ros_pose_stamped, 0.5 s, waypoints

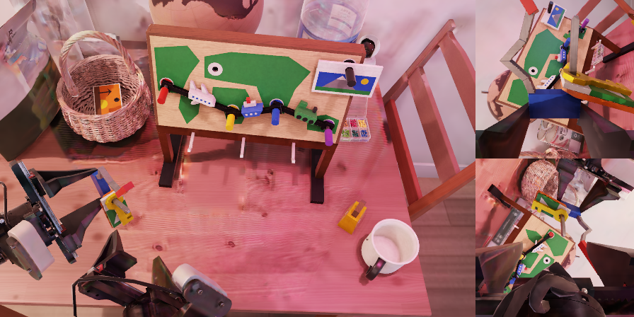R 163 116 346, 88 31 -35, 14 54 83, 79. L 275 196 312, 64 -76 -12, -47 -26 -85, 48. Camera 0 4 849, 52 -3 -85, -1 -100 3
right_pose: {position: {x: 0.1626, y: 0.1158, z: 0.3459}, orientation: {x: 0.302, y: 0.765, z: 0.374, w: 0.428}}
right_gripper: {position: 0.0792}
left_pose: {position: {x: 0.2748, y: 0.1955, z: 0.3123}, orientation: {x: -0.440, y: 0.607, z: -0.660, w: 0.051}}
left_gripper: {position: 0.0478}

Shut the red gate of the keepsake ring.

right_pose: {position: {x: 0.1468, y: 0.0976, z: 0.3735}, orientation: {x: 0.288, y: 0.813, z: 0.442, w: 0.248}}
right_gripper: {position: 0.0529}
left_pose: {position: {x: 0.2750, y: 0.1957, z: 0.3122}, orientation: {x: -0.440, y: 0.607, z: -0.660, w: 0.051}}
left_gripper: {position: 0.0054}
